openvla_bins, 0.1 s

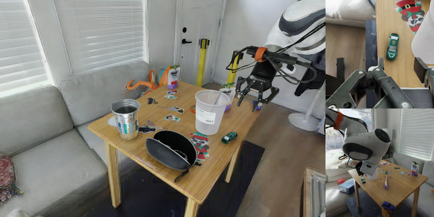R 296 -7 652, -45 89 0, -76 -38 53, 50. Camera 441, 1 -85 -53

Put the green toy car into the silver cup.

128 134 132 125 133 134 146
